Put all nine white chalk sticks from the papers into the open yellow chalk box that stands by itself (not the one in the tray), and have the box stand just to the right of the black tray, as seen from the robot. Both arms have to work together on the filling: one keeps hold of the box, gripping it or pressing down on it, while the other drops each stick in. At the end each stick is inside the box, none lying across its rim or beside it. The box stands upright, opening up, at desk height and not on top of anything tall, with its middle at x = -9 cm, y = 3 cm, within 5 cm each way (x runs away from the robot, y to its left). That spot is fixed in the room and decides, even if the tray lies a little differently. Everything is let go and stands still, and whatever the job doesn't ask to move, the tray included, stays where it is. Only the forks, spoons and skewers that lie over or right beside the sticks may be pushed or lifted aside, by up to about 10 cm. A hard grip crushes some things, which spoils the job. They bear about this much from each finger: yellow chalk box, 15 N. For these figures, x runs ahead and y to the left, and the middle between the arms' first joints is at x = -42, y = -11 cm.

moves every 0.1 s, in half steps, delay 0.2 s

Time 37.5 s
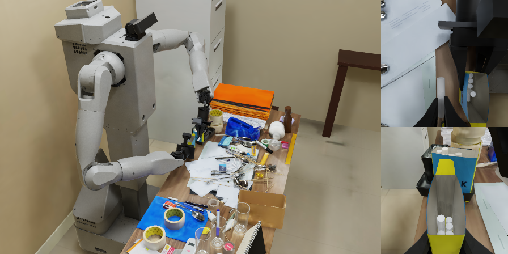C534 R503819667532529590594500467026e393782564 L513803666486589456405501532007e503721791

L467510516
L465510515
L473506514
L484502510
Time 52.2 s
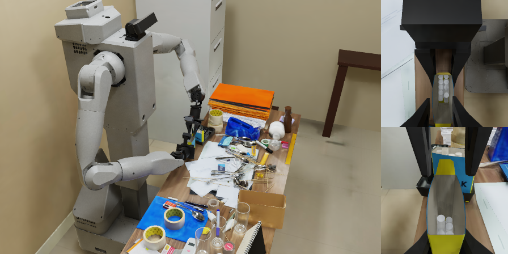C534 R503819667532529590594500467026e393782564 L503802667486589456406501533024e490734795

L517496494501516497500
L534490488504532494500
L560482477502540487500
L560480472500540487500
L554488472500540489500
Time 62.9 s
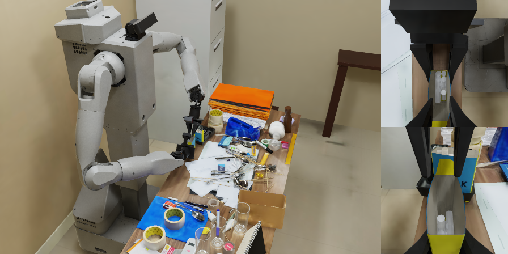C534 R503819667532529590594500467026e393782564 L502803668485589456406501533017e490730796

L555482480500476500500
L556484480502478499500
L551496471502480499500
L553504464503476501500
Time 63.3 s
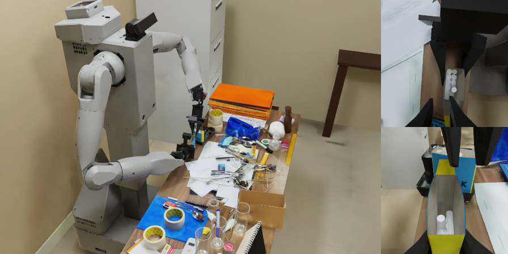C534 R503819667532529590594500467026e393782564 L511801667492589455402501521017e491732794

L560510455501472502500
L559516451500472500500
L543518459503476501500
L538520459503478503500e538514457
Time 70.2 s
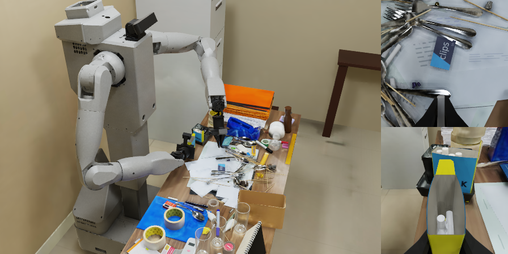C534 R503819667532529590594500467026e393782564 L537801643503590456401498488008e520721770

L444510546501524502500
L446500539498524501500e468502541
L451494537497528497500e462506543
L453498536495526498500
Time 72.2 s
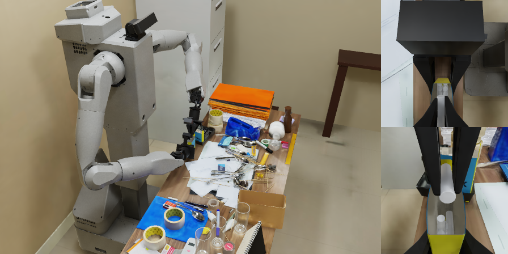C534 R503819667532529590594500467026e393782564 L502803665485588455405501532008e500723793

hold
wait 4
L500500500500502500514
L500500500500502500514
L500500500500500500510
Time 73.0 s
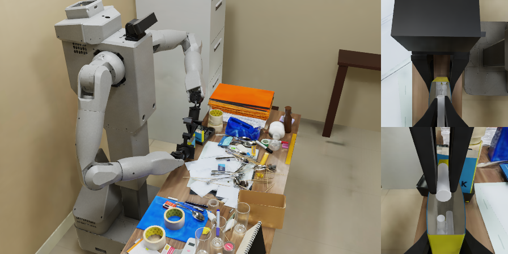C534 R503819667532529590594500467026e393782564 L502803665486588455405501532010e499723793

hold
hold
hold
hold
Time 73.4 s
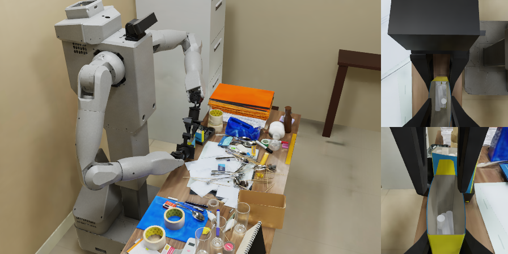C534 R503819667532529590594500467026e393782564 L501804665486588456405501533021e500723793

L528492490504498501500
L556484480510494499500
L566482476511492494500
L565486462509494495500
L558500466512494498500
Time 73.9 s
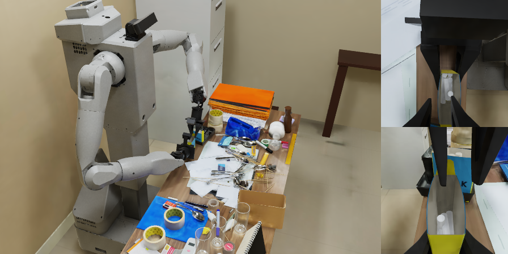C534 R503819667532529590594500467026e393782564 L510802664489591461404501529021e503724789

L542506476508496499500
L541508473508496497500
L551512469510494499500
L569516467513490495500
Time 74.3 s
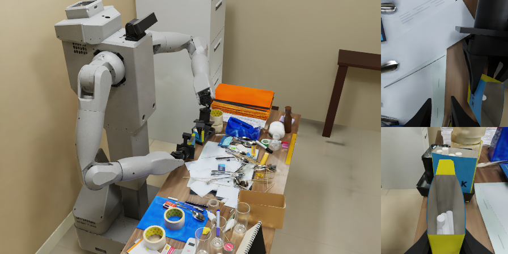C534 R503819667532529590594500467026e393782564 L518803659490594466404499527021e510726781

L565512457511492496500
L559514458512494498500
L562514461512494498500
L569510461511492496500
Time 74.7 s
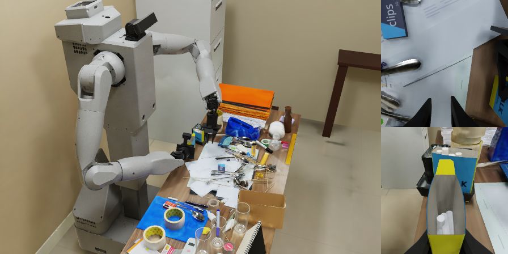C534 R503819667532529590594500467026e393782564 L531807654494597475402499520021e517727772

L576506458513492495500
L586502454513492493500e566442411
L593504450514492491500e562444401
L590502449514492491500e555450399
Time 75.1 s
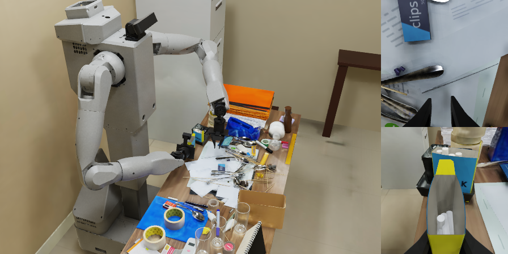C534 R503819667532529590594500467026e393782564 L541811649495598483401497514021e526721759

L574500452513494493500
L545496467507498495500
L533502473505498496500
L524512485506496500500
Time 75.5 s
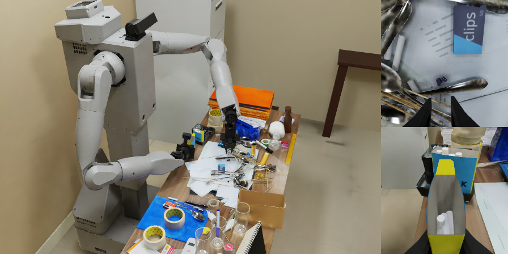C534 R503819667532529590594500467026e393782564 L554812642500600490401501510021e534714745

L526518491508494499500
L513512493506496500500
L503514497
L496518495
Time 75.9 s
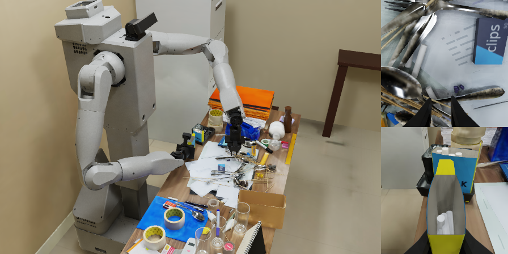C534 R503819667532529590594500467026e393782564 L560813639500600492400501507021e536714739

L497522497
L497520499
L498518501
L500518500
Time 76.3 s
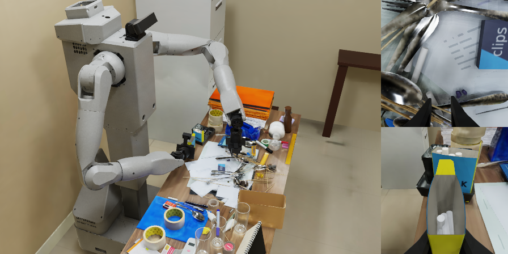C534 R503819667532529590594500467026e393782564 L560816639499600493400500507021e536715738

L500516500
L499512498
L499506498
hold
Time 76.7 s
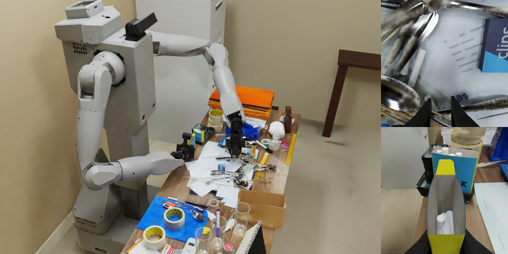C534 R503819667532529590594500467026e393782564 L560819639499600494400500506021e535717737

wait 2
L501516502
L502526506
L500530506e486544507
L498526505e483548511
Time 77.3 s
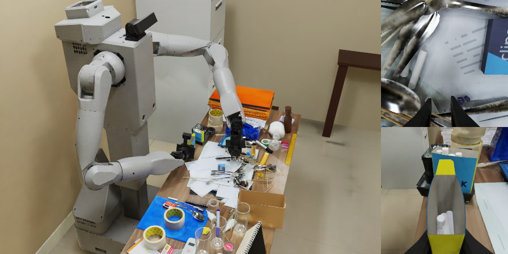C534 R503819667532529590594500467026e393782564 L560820639500600494400500507021e535718736

L491524505
L495520510
L508510504
L513504500
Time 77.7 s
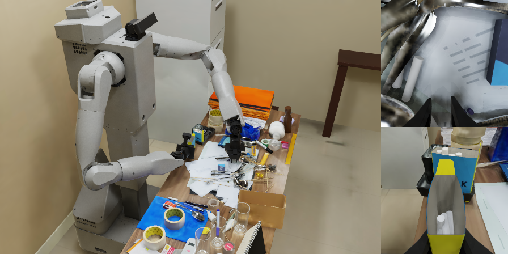C534 R503819667532529590594500467026e393782564 L560826639500600495400501508021e533724737

L512500498e491524503
L512498498e489526504
L506504500
L495512510
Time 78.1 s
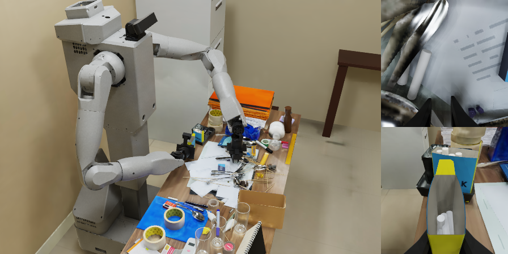C534 R503819667532529590594500467026e393782564 L564824638502600493400502508021e532726737

L497504503
hold
hold
hold
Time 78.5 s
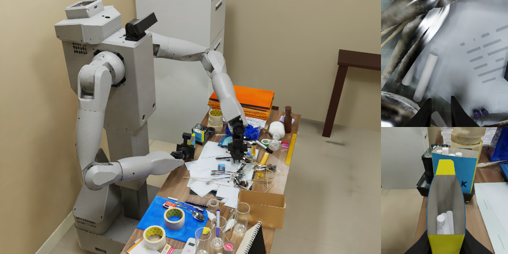C534 R503819667532529590594500467026e393782564 L564826639501600494400501507021e531728737

L503500503
L507500502
L505500509
L505500513e489516517
L501500515e489518517
L500506517
L493512522
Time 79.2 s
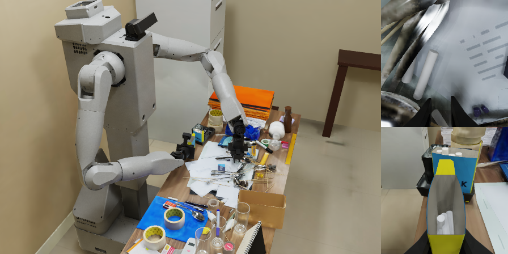C534 R503819667532529590594500467026e393782564 L564825640500600494400501508021e531728738

L497506516
L498506513
L499506509e494510506
L498504507e494510506
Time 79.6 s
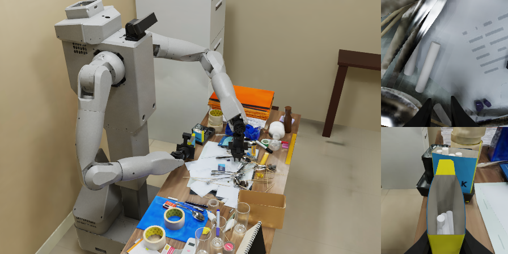C534 R503819667532529590594500467026e393782564 L564825642500600494400501508021e530729740

L494510508
L499504504
L499502504
hold
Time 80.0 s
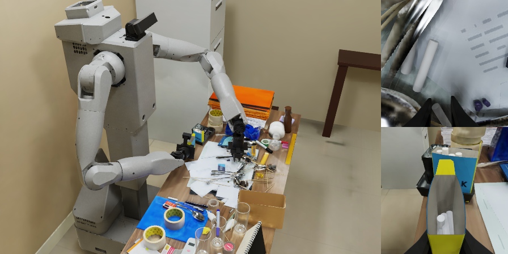C534 R503819667532529590594500467026e393782564 L564825642500600494400500508021e530730740

hold
hold
hold
hold
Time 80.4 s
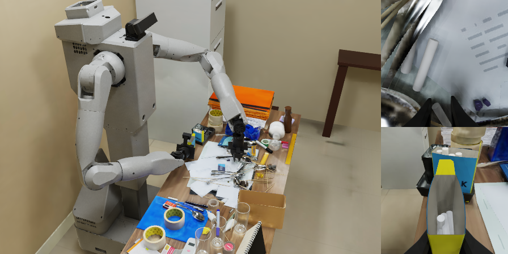C534 R503819667532529590594500467026e393782564 L564826642500600494400500508021e529730740

hold
hold
hold
L503502501504500499500
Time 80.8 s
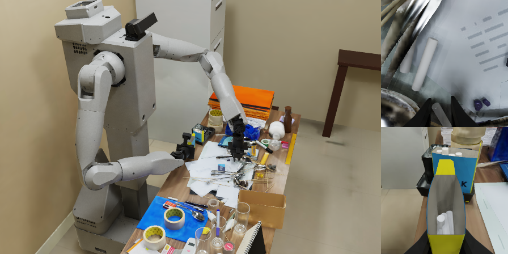C534 R503819667532529590594500467026e393782564 L564826643500600494400500507021e530730740

L505502502508500499500
L507500502510500499500
L510498503511500496500
L507498502506500498500
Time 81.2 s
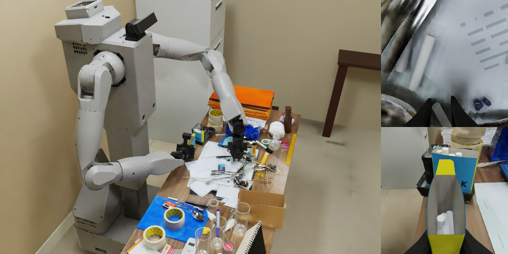C534 R503819667532529590594500467026e393782564 L564827643500600497400500508021e531727738

L508498499
hold
hold
hold
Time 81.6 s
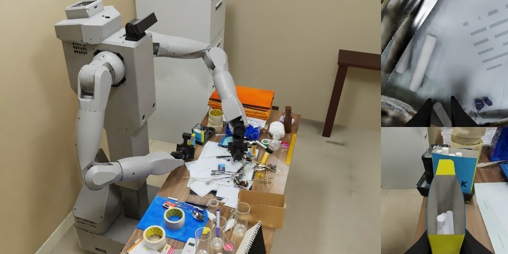C534 R503819667532529590594500467026e393782564 L564827644500600501400500507021e534721735

hold
L502500499501500497495
L502500499501502497495
L500500500499502498495
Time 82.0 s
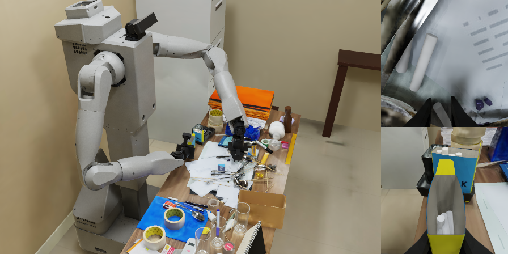C534 R503819667532529590594500467026e393782564 L564827644500600501400500507020e534721734

L500500500500500500495
L500500500500500500495
L500500500500500500495
L497500499500500500495
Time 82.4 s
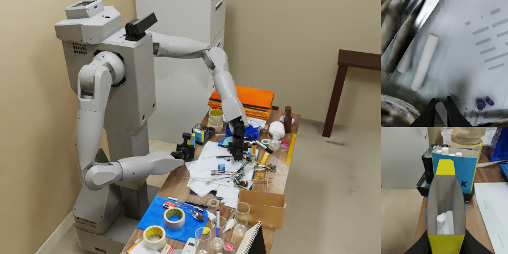C534 R503819667532529590594500467026e393782564 L565827644500600501400500507011e534721734

L497500499500500500495
L497500499500500500495
L497500499500500500495
L496500495500500500508
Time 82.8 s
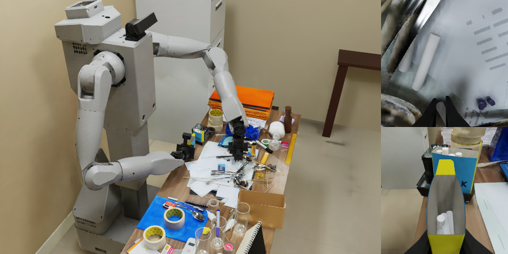C534 R503819667532529590594500467026e393782564 L565827644501600501400501507010e534721734

L495500491
L489498481498502501500
L486498473498504501500
L482498466498510501500
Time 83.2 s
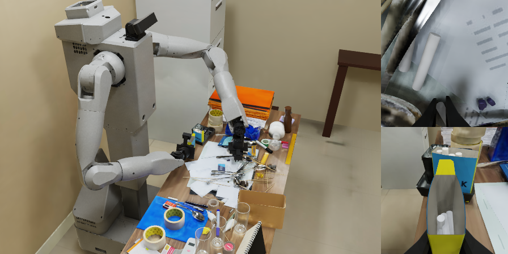C534 R503819667532529590594500467026e393782564 L565827644501600501400501507010e534721734

L478498463496514501500
L475498466497514503500e494522489
L481498477497508503500e489530500
L484504485497506503500
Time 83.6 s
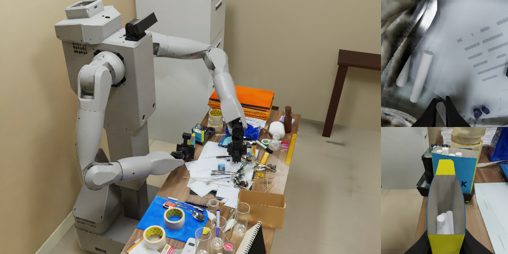C534 R503819667532529590594500467026e393782564 L562826639501600501401501514010e534722732

L483504489499508503500
L486498486498510501500e492520501
L488496485498508501500e489528504
L481504488497506503500
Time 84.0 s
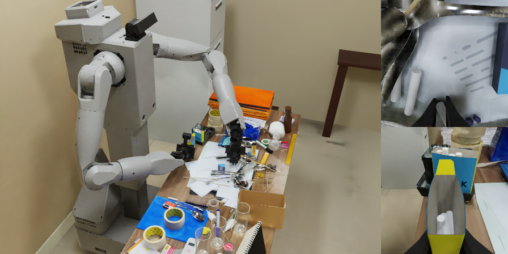C534 R503819667532529590594500467026e393782564 L561826636502600499402502519010e533725731

L481506494499504504500
L494498494
L496496495
L497496497
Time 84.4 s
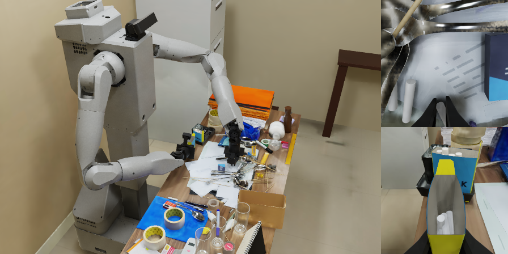C534 R503819667532529590594500467026e393782564 L559827634502600498402502522010e532729731

L497496497
hold
Le496508501
Le496508501
hold
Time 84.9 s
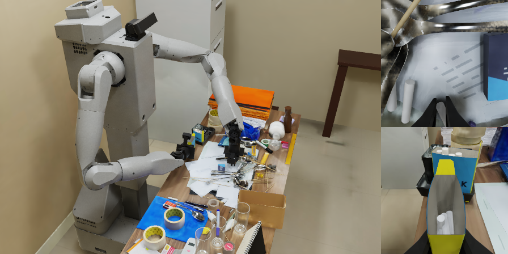C534 R503819667532529590594500467026e393782564 L558827634500600499403501523010e532729731

hold
L504498499
hold
L500500494498500501500
L500500489
L499502490496500501500
L500502487e485530501
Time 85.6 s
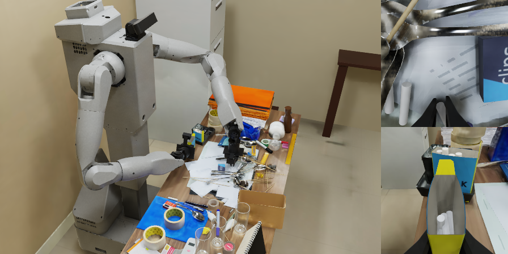C534 R503819667532529590594500467026e393782564 L558827634500600498403501523010e532730731

L499502485496500501500e483536500
L494510489
L490514501
L494506500
